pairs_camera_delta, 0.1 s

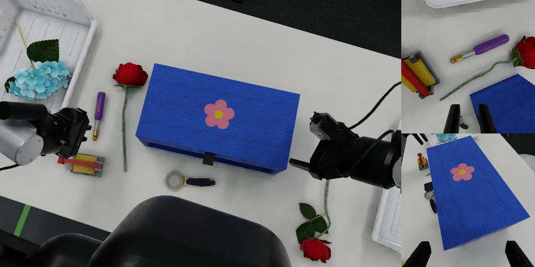R 235 25 850, -65 -21 73, 52 -82 24, 91. L -293 -1 958, 31 -2 95, 40 -90 -15, 23. Camera 1071, 0 -19 -98

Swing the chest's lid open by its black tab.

L: position x=-59 y=+28 z=+9 rotation rx=-3.0 ry=-4.0 rz=-9.9 grip=+1
